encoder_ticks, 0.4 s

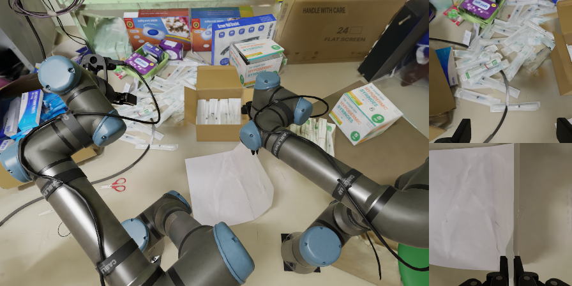R joints -47 -86 -110 -88 101 26, 339 -109 204, -27 -2 -96, 26 -97 -5, 8. L joints -47 -54 -109 -85 72 41, 378 363 427, 49 0 -87, -2 -100 -1, 88. Camera -117 47 1064, 49 0 -87, 4 -100 2
1509,1074,796,1050,3197,2345,8,1518,1433,808,1079,2863,2515,88

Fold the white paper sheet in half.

1535,1072,796,1072,3225,2398,0,1518,1433,808,1079,2863,2515,88
